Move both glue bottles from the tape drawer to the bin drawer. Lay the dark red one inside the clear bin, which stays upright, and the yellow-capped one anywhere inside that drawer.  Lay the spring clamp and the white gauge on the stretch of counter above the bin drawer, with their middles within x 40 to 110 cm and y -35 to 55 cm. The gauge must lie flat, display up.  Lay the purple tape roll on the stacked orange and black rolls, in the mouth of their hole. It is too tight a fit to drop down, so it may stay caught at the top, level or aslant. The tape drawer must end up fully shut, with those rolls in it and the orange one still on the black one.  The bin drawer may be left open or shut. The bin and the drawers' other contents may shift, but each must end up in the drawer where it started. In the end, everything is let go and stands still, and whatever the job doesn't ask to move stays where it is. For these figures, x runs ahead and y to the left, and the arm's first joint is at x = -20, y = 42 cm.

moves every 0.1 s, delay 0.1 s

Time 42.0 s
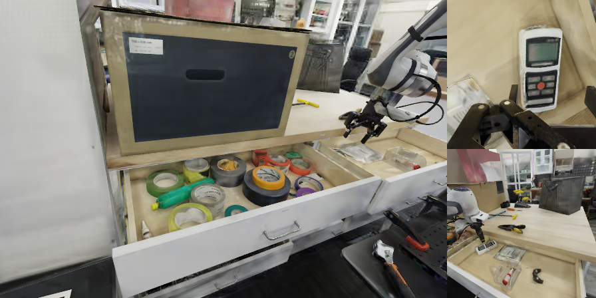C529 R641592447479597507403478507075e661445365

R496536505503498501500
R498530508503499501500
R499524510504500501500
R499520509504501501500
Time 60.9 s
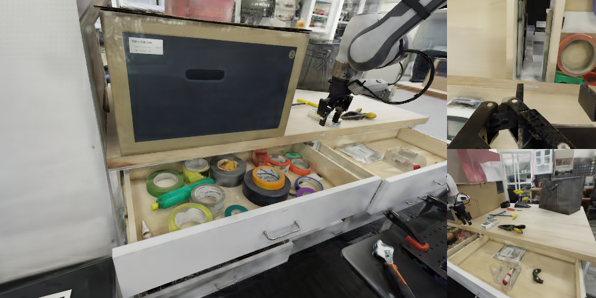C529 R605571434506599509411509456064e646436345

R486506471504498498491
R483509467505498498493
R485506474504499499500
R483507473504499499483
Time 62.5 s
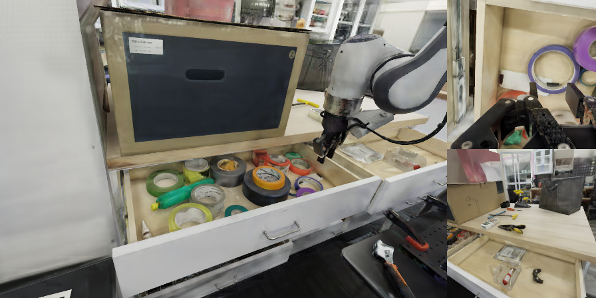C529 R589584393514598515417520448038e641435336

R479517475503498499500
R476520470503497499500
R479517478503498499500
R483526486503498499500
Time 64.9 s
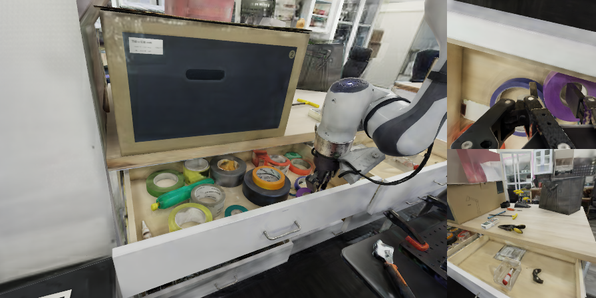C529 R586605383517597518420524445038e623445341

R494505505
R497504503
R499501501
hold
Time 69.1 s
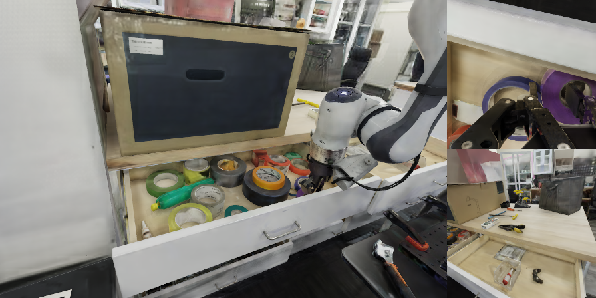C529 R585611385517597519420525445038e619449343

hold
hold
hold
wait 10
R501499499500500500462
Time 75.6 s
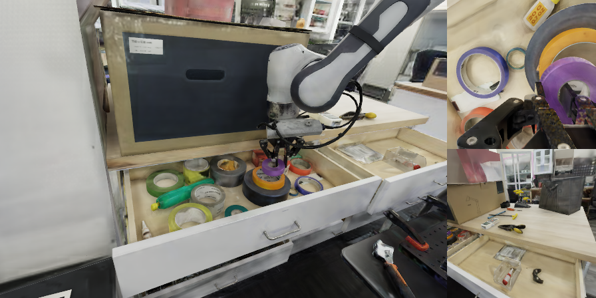C529 R557593395519598502402519502025e618450345

R502497499
R501498498
R501498498
R501498498
R502498499
R502498499
R502498499
R502498499
R502498499
R502498499
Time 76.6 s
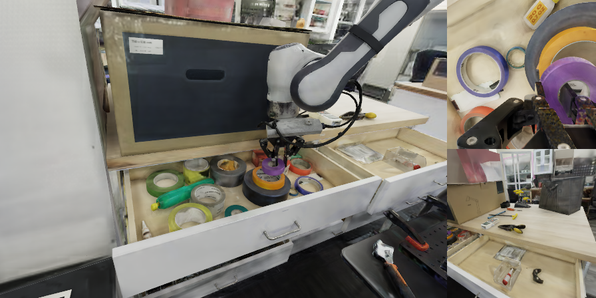C529 R557592396519598502402519502025e619450345

R502499499
R502500499
hold
hold
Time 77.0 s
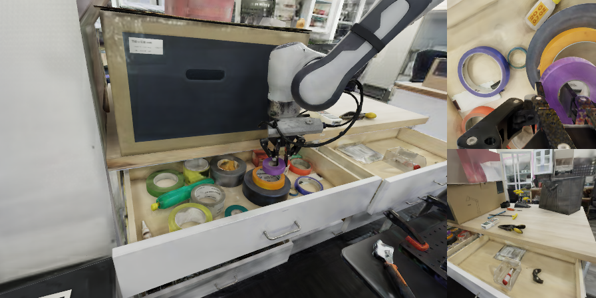C529 R557592395519598502402519502025e619449345

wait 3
R496503499
R492506496
R490509494
R487512493
R488512495
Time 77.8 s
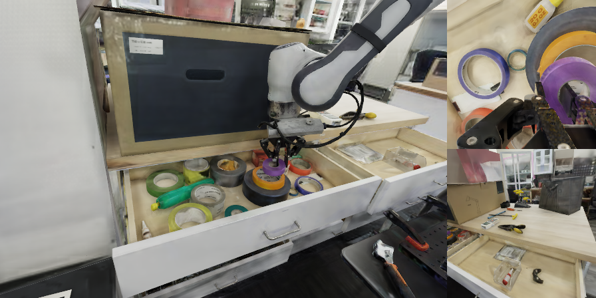C529 R557592394519598501402519501025e619449345

R488514496
R487515498
R487514499
R485514500
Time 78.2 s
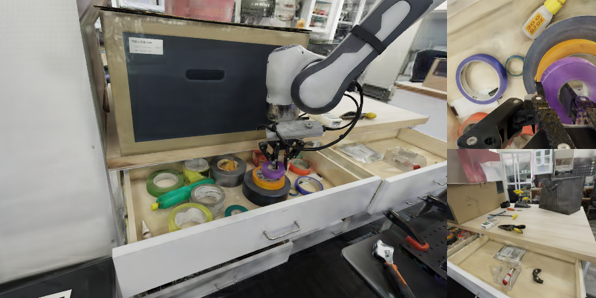C529 R556593392520598501402520501025e618450344

R484515500
R484515501
R484516501
R485515502
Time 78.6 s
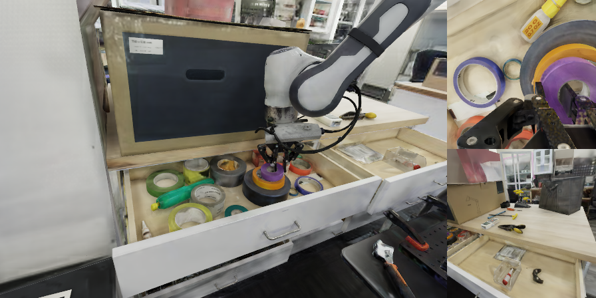C529 R555594391520598501402520501025e617451344

R486514503
R487513503
R488513503
R488513502
R488513502
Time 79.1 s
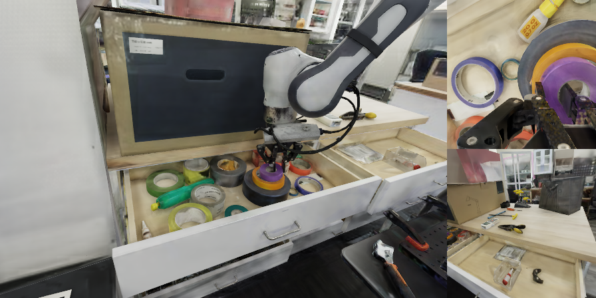C529 R554595391520598501402520501025e616451345

R489513502
R492512501
R495511500
R496508500
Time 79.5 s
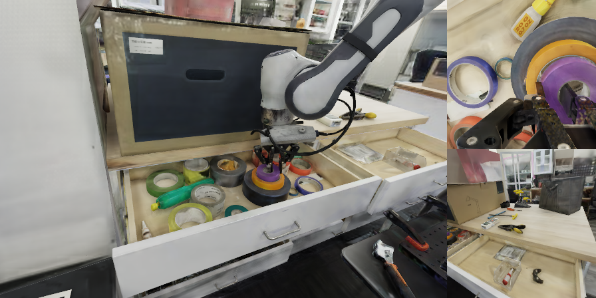C529 R552597391520598502402520502025e615453345

R497503501
R498498502
R499495503
R500495502
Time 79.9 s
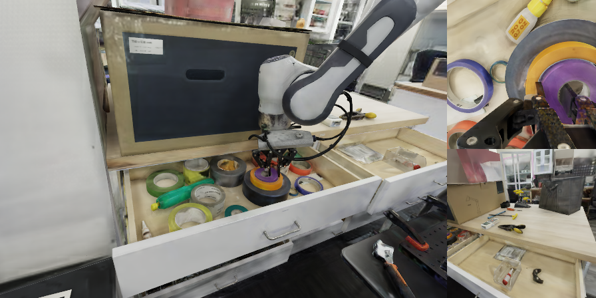C529 R551599391519598502402519502025e613454345

R502496501
R503497500
R503497500
R503497500
R503497499
R503497499
R503498498
R503498498
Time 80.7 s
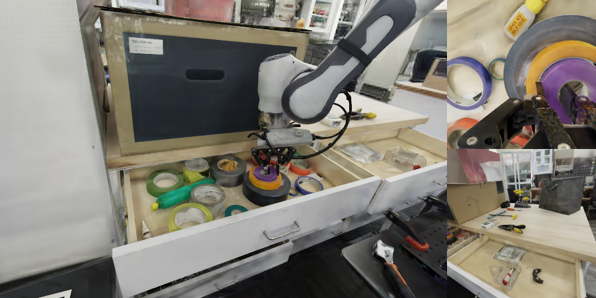C529 R551598392519598502402519502025e614454345

R503499498
R503499498
R503499498
R502500498
R502500498
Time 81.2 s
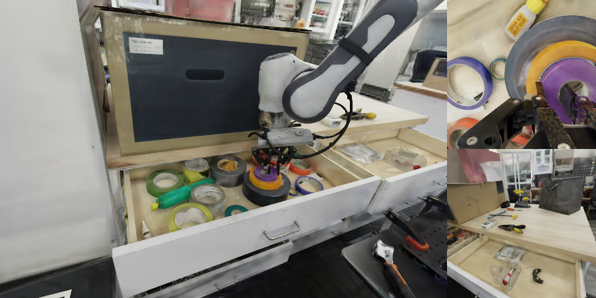C529 R551598392519598502402519502025e614454345

hold
hold
hold
hold
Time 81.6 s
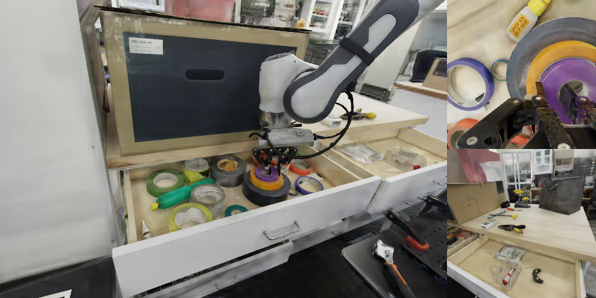C529 R552598391519598502402519502025e614454345

hold
R500500501500500500514
R500500501500500500509
R499500501500500500509
hold
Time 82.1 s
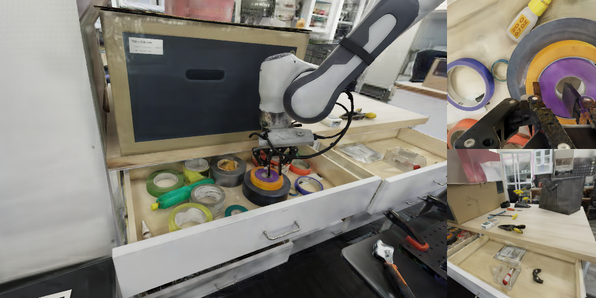C529 R552598391519598502402519502035e614454345

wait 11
R498488500
R496476499
R493472488498494500500
R490471476496489501500
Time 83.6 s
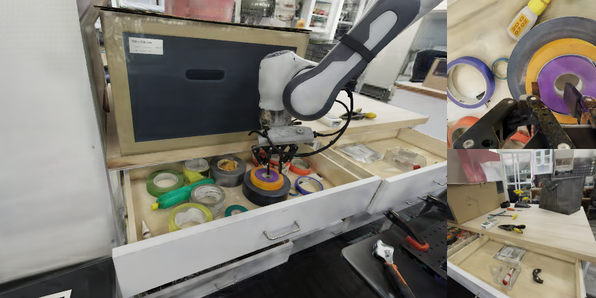C529 R551594392519598502402519501034e615452344

R489482462495485501485
R489493453494483502485
R493501454494484501488
R494507453493483501478
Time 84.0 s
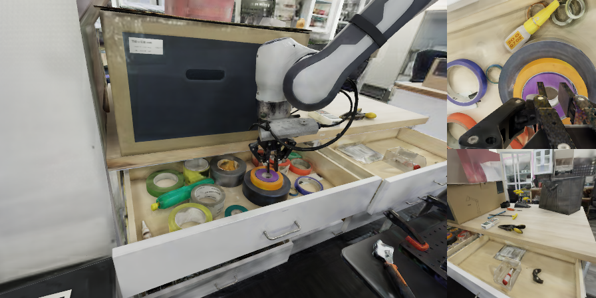C529 R546590381518598500403518484018e616450342

R494509455493483501481
R494510458494484502484
R493512457494484502493
R491515456493483502500
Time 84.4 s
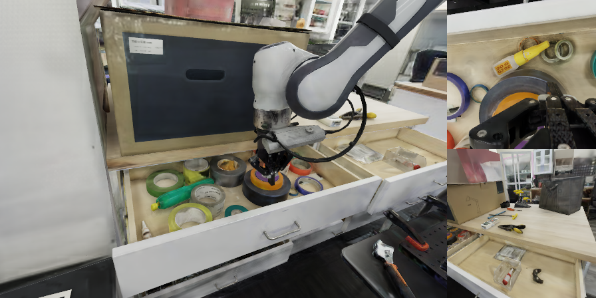C529 R544592368519598496407517467000e616450340

R491516462494485503500
R495526474495489503500
R499533486497493503500
R501533494498496503500
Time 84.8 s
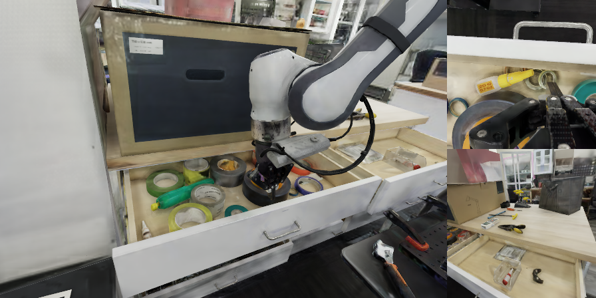C529 R543596358520598493412514454000e614452339

R501532497499498503500
R500529499
R499525500
R499518501
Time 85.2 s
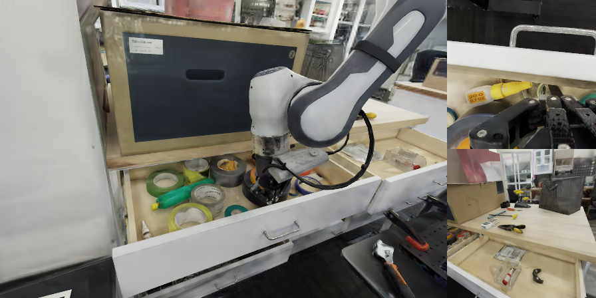C529 R544604357520598492413514452000e611455341

R499516501
R499515501
R499515501
R499515501
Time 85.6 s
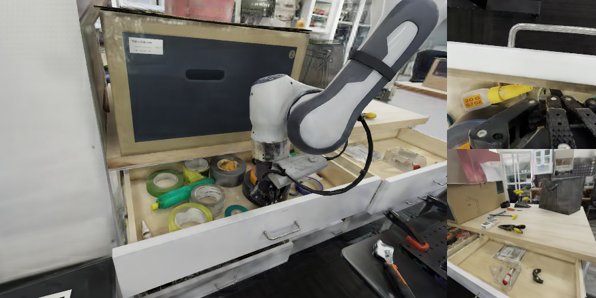C529 R544607357519598492413513452000e609456341

R499516500
R500516500
R499515500
R499513499
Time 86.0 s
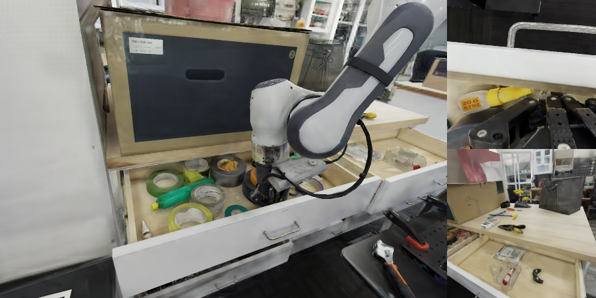C529 R545609357519598492413513453000e609457342

R499511499
R498509499
R498508499
R498508499
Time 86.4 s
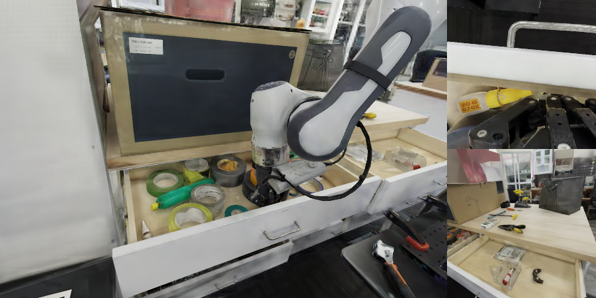C529 R545610357519598492413513453000e608458342

R498508499
R498507499
R499504499
hold
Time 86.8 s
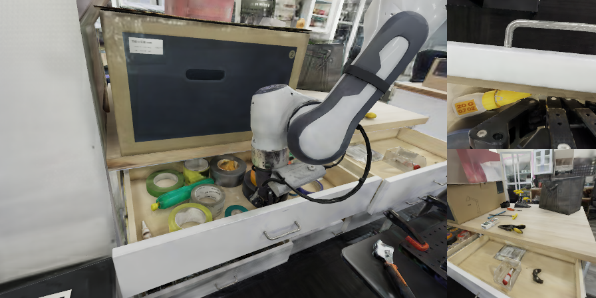C529 R544612357518598492413512452000e608459342

hold
R501498500
R501498500
R501498500
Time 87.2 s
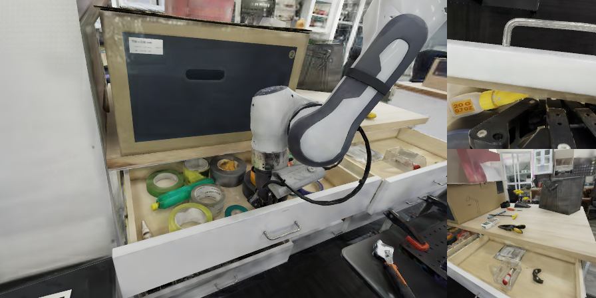C529 R544612357517598493413512451000e607459343

R501498500
R501498500
R501498500
R501498500
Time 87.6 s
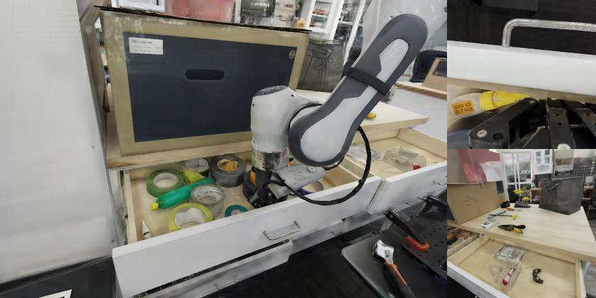C529 R544612357517598492413512452000e608459343

R501498500
R501498500
R501498500
R501498500
R501498500
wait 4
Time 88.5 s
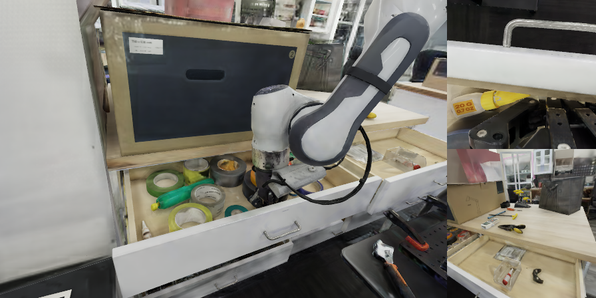C529 R544612357517598493413511452000e608459343

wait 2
R504500501499502499500
R508499503498504499500
R511499508498498500500
R511499512499492501500
R510498515502487503500
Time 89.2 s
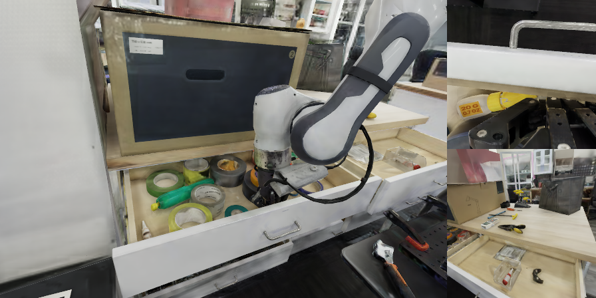C529 R547612358518598492413512452000e609458344

R508499518505484505500
R510499517505486505500
R512499517505489505500
R513498517505492504500
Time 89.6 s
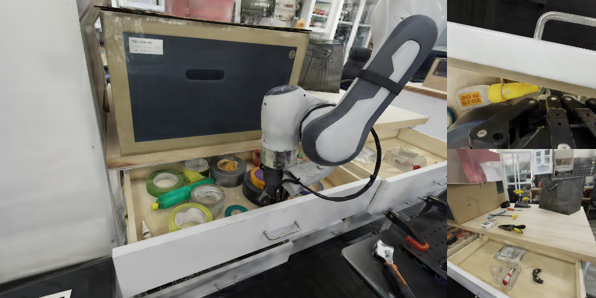C529 R550612362515599498419511442000e611457344

R513498517505493504500
R509497513504495503500
R508497512503496503500
R506497511503496502500
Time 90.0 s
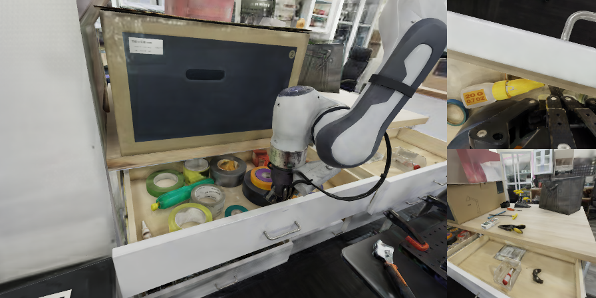C529 R554612365512599501421510440000e612455344

R505498512503496502500
R505498512503496502500
R505498512503496502500
R505498512503497502500
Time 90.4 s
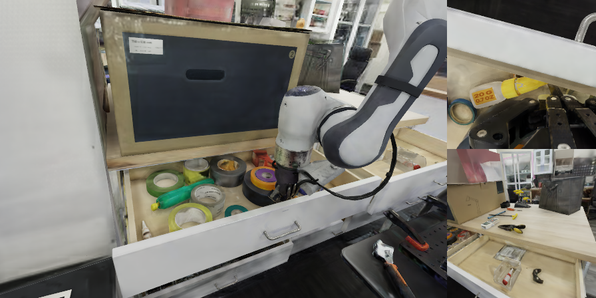C529 R556612367510599503421510439000e613454344

R504498511502497501500
R502498509502497501500
R499498508502497501500
R498498507502497501500
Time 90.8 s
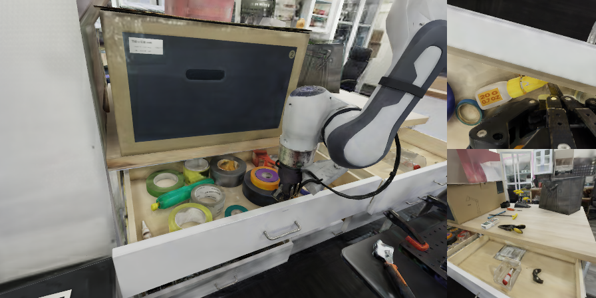C529 R558612368510599504421510439000e614453344

R497498507501497501500
R497498507
R497498507
R497499506
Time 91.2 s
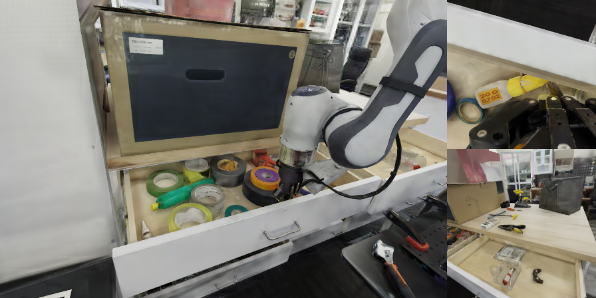C529 R558612369509599504422510438000e614453344

R498499504
R498500502
R498501500
hold
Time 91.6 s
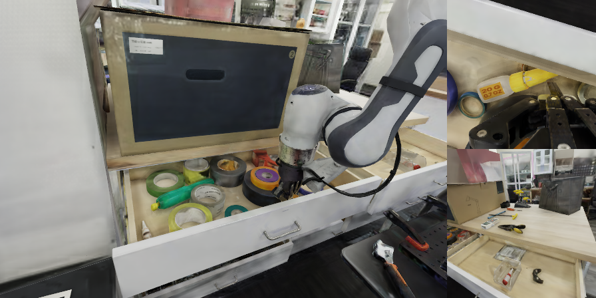C529 R558611370509599505423510437000e614453343

hold
hold
hold
hold
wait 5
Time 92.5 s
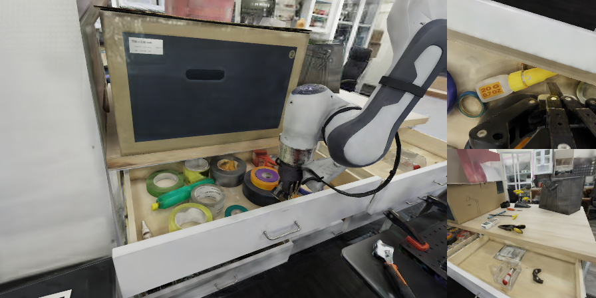C529 R557611370509599505423510437000e614453343

hold
R502503499499504501500
R504505499498508502500
R505506499498509502500
R508506499497510503500
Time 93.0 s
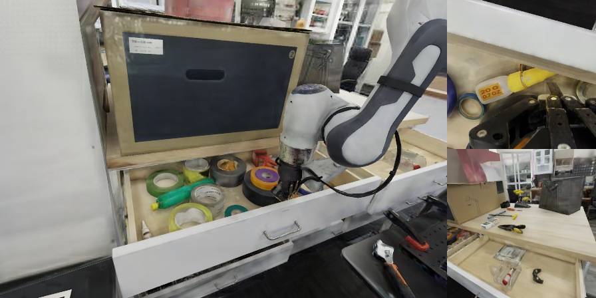C529 R557611370508600504420509440000e614453344

R511505498497511503500
R513504497497512504500
R511503496498510504500
R512502495498509503500
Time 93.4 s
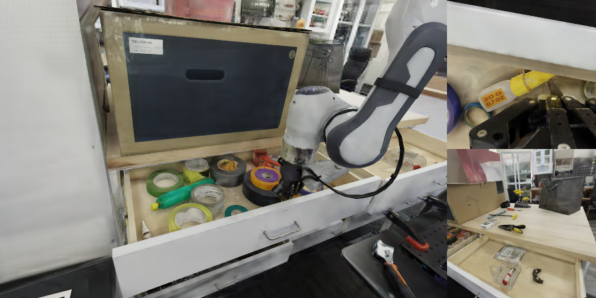C529 R559613371505600502415505447000e614454345

R512500495498509502500
R513499495498510502500
R512498495498509502500
R513497496498509502500
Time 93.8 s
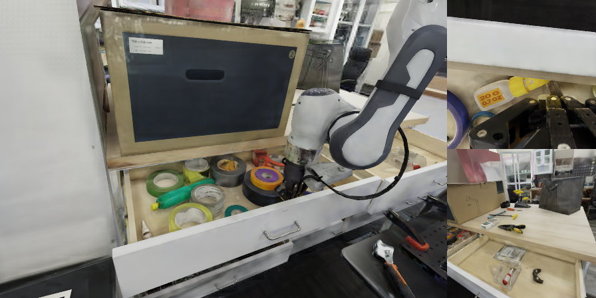C529 R562614371504600500412504453000e615454346

R513496496497508502500
R514496497497508502500
R514495497497507502500
R515494498497507502500
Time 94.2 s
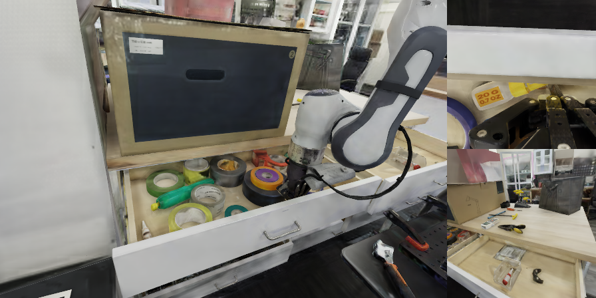C529 R564614372503600498409502459000e616454348

R516494498498507501500
R516495498498506501500
R516495497499506501500
R513494496499505500500
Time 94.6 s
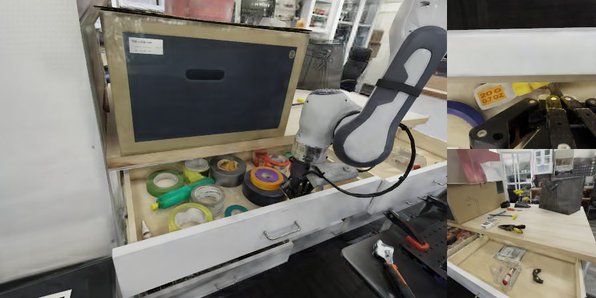C529 R566614374502600497407501463000e618453350

R514495496499505500500
R515495497498505500500
R516495498498506500500
R517495499498506500500
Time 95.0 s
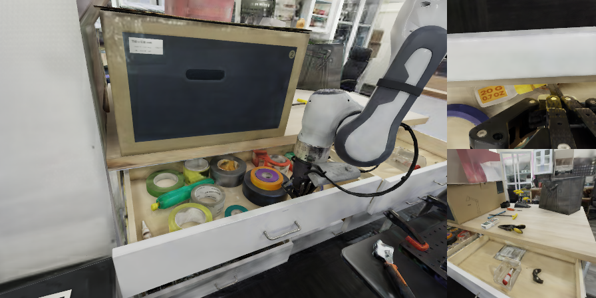C529 R568614374502600497406500466000e618453350

R515495498498505500500
R511495496498503500500
R508495494
R507495493
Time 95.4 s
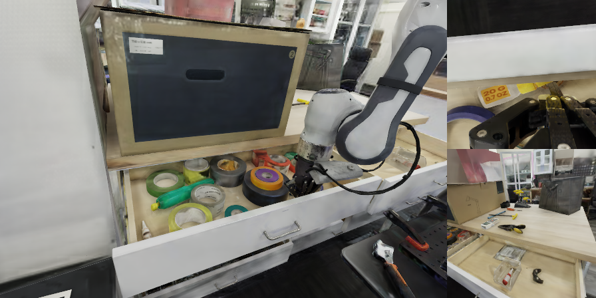C529 R570614375502600496405500469000e620452351

R507495493
R506494493
R506495493
R505495493
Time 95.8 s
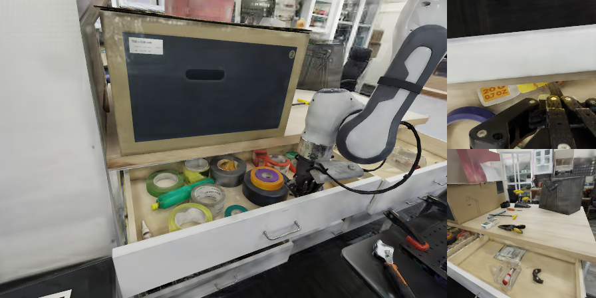C529 R571614375501600495405500470000e620452352

R504497493
R503499493
R502500494
R501501495
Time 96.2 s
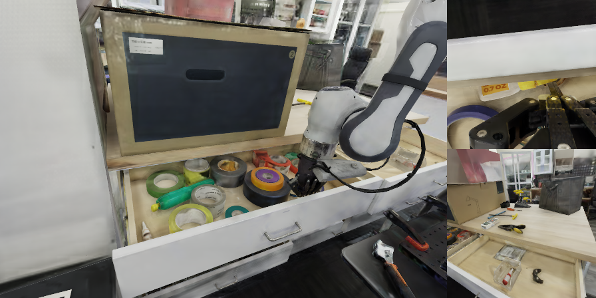C529 R572613374501600495405499470000e622451352

R501501497
hold
hold
R499500503
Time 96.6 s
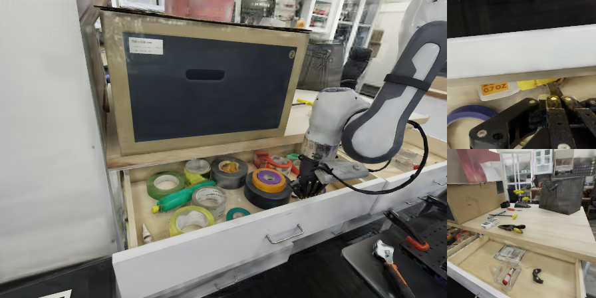C529 R572613373502600494405500469000e622451351

R498500503
R498500503
R498500503
R498500503
R498500503
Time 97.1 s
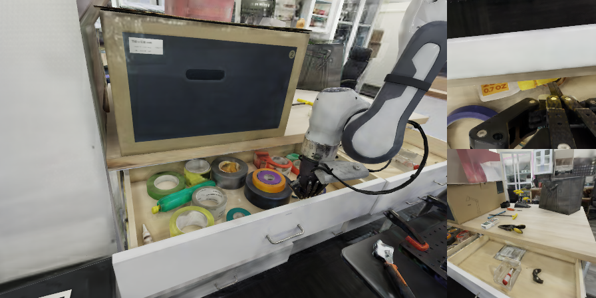C529 R572613373502600494405500470000e622451351

R498500503
R498500503
R498500503
R499500503
R499500503
R499500503
R500500502
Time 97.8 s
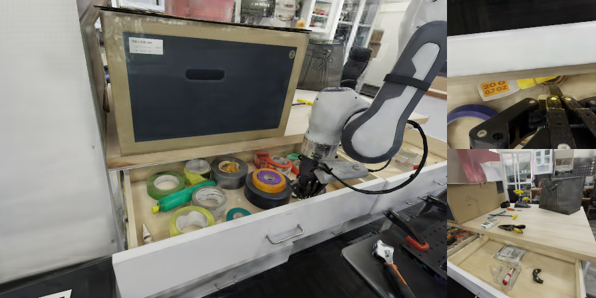C529 R572613373501600494405500470000e622451351

hold
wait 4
R500489501
R499476502
R506474504496507499500
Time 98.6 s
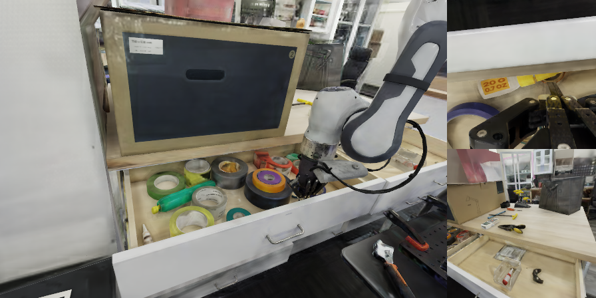C529 R572612374501600495405500470000e623450351

R513475505493514499500
R521481506489520500526
R527488507487523500526
R531494506486523501540
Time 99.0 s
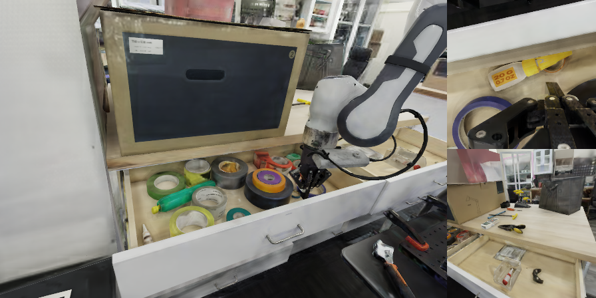C529 R575606377502599488401500486011e628447352

R531497505487523501540
R522497500490516501535
R518497498491514501527
R515497496491513502518
